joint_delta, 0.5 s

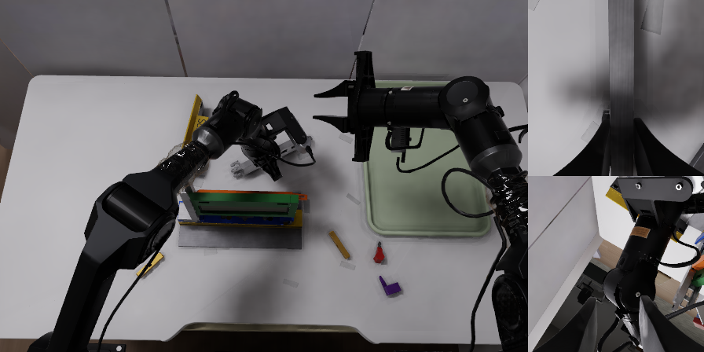R joints 8 99 -83 57 58 57, 407 -93 295, 32 76 -57, -85 -3 -52, 27. L joints -33 142 -116 -7 56 31, 436 -3 38, 11 -21 -97, -87 -50 1, 14. Camera 32 2 929, 37 0 -93, 2 -100 1

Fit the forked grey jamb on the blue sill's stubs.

R504500509501493504501 L534420583421474441486
